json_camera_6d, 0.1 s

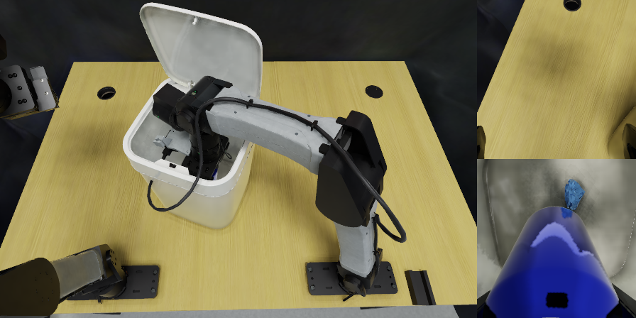R -74 27 663, -8 48 87, 35 -80 48, 63. L -370 -92 488, -20 -3 98, 93 -31 18, 97. Camera 716, 1 -50 -86
{"right": {"position": [-0.074, 0.027, 0.663], "rotation": [-0.932, -0.346, 0.107, 0.353, -0.805, 0.477], "gripper": 0.063}, "left": {"position": [-0.370, -0.092, 0.488], "rotation": [-0.298, -0.950, -0.090, 0.933, -0.310, 0.185], "gripper": 0.097}}

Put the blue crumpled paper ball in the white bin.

{"right": {"position": [-0.070, 0.042, 0.683], "rotation": [-0.928, -0.337, 0.157, 0.370, -0.788, 0.492], "gripper": 0.060}, "left": {"position": [-0.371, -0.091, 0.485], "rotation": [-0.291, -0.952, -0.096, 0.931, -0.305, 0.199], "gripper": 0.097}}
